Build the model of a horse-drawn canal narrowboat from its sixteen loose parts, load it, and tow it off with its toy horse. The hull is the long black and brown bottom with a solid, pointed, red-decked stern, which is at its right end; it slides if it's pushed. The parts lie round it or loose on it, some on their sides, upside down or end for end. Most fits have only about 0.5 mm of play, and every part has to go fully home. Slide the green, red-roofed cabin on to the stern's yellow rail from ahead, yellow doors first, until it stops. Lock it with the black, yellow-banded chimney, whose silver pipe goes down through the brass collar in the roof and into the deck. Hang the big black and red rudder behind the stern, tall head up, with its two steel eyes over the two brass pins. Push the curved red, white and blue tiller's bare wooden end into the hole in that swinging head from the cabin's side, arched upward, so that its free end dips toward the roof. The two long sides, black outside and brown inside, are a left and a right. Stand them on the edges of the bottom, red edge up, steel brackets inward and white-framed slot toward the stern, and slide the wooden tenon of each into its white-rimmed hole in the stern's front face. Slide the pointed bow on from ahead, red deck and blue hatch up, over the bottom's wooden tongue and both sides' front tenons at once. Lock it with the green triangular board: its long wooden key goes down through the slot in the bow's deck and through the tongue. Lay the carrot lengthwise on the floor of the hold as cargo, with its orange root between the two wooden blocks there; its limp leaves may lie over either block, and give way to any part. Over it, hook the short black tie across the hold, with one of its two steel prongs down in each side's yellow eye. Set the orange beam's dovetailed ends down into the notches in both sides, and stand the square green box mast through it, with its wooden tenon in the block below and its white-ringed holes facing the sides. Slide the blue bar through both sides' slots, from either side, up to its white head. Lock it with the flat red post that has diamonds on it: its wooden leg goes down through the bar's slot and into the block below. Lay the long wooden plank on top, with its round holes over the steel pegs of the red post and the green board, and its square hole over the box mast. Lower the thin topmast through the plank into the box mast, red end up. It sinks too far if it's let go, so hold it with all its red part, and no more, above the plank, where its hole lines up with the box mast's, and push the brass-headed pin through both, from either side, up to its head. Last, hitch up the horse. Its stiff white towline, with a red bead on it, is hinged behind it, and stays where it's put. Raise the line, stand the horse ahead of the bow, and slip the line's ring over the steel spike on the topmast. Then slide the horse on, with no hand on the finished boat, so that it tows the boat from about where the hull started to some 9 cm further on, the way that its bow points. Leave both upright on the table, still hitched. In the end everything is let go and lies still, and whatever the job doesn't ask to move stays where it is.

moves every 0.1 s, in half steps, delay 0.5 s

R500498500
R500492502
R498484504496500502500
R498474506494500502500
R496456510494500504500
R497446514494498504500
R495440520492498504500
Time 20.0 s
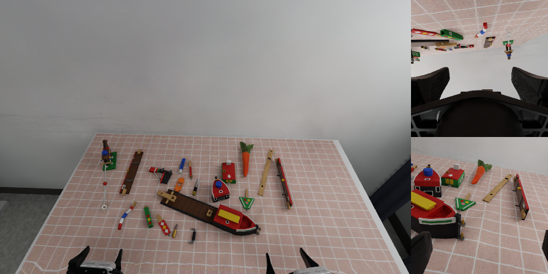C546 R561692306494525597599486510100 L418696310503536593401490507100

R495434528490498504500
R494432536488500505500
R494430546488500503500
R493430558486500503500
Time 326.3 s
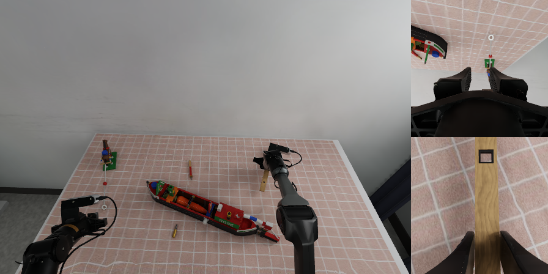C546 R576718409519586547593500463021 L408675329490573568401500485029

R425488490494472498490
R389480481492458498490
R361478475492448498490
R346478466492440498490
R342476458490438498490
R345474450492436498490
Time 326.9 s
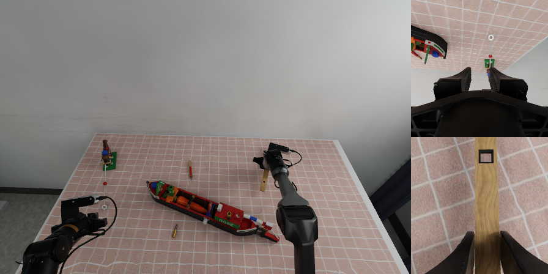C546 R575718409518587547594499465021 L408675329490573568401500485029

R347474443492434498490
R349474435496434500490
R352472429496434500490
R356472423498434500490
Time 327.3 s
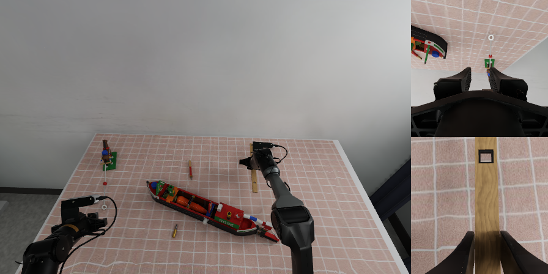C546 R554712405505588547600498493021 L408675329490573568401500485029

R358470419498434500490
R363468411500434502490
R367468404502432502490
R375468400502434504490
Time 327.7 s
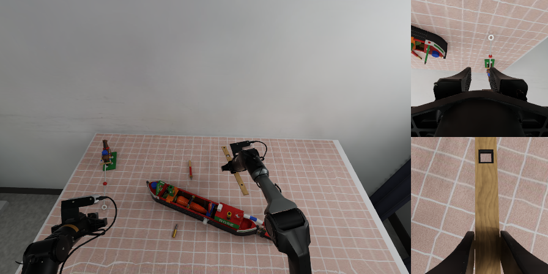C546 R530706397488589543595498530021 L408675329490573568401500485029

R383470400504436504490
R399474405504442504490
R411476410504448504490
R439504437502466504490
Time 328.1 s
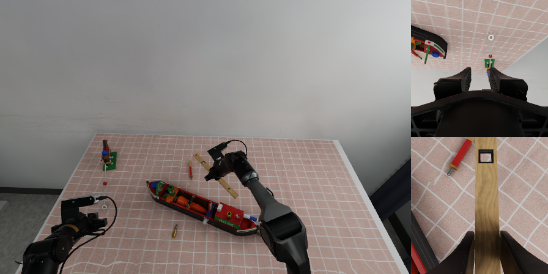C546 R507700385472589536578499563021 L408675329490573568401500485029

R462530460500480502490
R481532481500490502490
R492522494
R492510498
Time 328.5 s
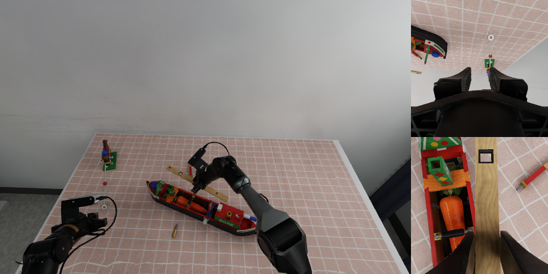C546 R489693370458587527551498586021 L408675329490573568401500485029

R494506498
R496506498
R496506498
R496504498
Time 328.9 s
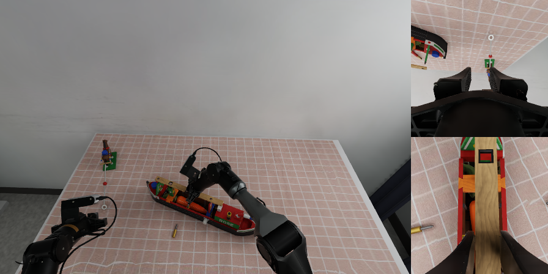C546 R483695363454586521540498592021 L408675329490573568401500485029

R496504498
R498502498
hold
hold
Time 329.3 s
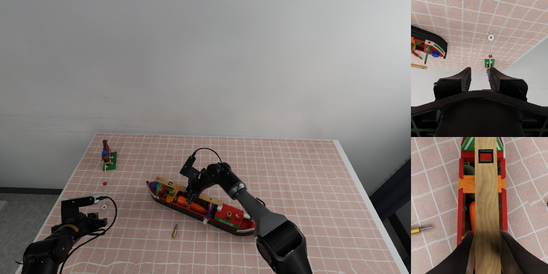C546 R483696363453586522539498592021 L408675329490573568401500485029

hold
R500504498500500498490
R500510496
R498512496
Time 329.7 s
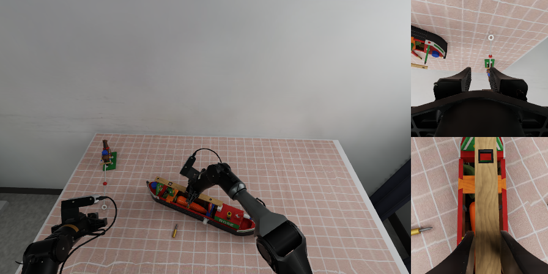C546 R483696363453586522540498592021 L408675329490573568401500485029

R498514498
R498510498
R498510500
R498512500
R498514500
R498516500
R498518500
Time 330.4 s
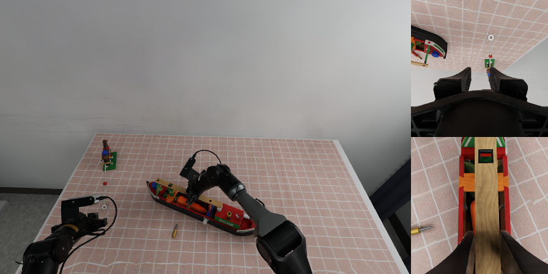C546 R483698363454586522540499592021 L408675329490573568401500485029

R498516498
R498512500
R498510500
R498510498
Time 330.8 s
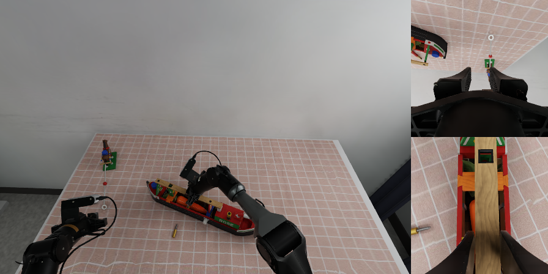C546 R483699363454586522540498592021 L408675329490573568401500485029

R498508498
R498510500
R498508500
R498508500
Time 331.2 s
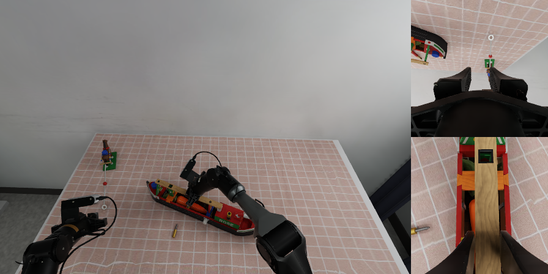C546 R483700363454586522540498592021 L408675329490573568401500485029

R498506500
R500504500
R500504500
R500504500
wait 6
R502500502500502500516 L507480528
R504496504500502500516 L515460555502502498500
R512474499500502500512 L524444587502504496500
R522444495 L531448603500504494500
R526424493502504504500 L546456618498502492500
R528412495502506506500 L556464627496502492500
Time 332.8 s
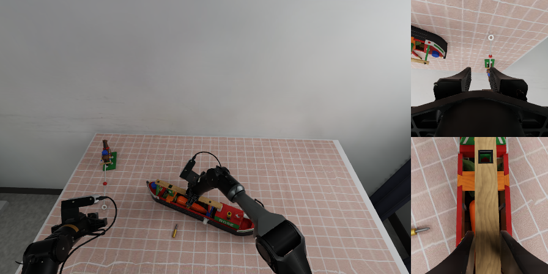C546 R483701363453586522540498592022 L408675329490572568401500485029

R537426512497520514500 L569482631494502492500
R543448526489534523500 L576492630494502494500
R554462543482550535500 L588512622492500494500
R563468553476560543500 L594526618492500494500
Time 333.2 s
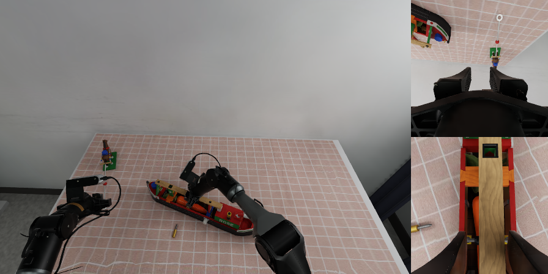C546 R483701362454587520539500592036 L412666344493571570401502488029

R571468561476566547500 L601544605490500496505
R575464562476570549500 L607554597490500496505
R581462562478570549500 L610568583490498498500
R585460562478570547500 L612578575490498498500
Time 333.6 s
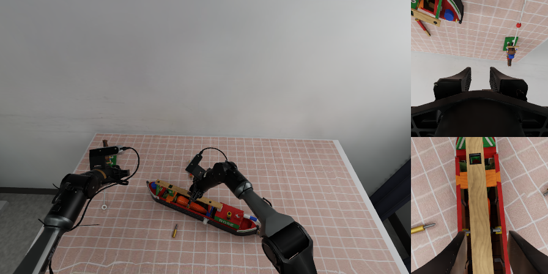C546 R488694364451584521548506587036 L423662366497572569401505490029

R591460562480570547500 L611588561488498501500
R595460559480570547500 L611596551488498501500
R593462552484562543500 L610604537488498503500
R588464546488556539500 L607606527490498504500
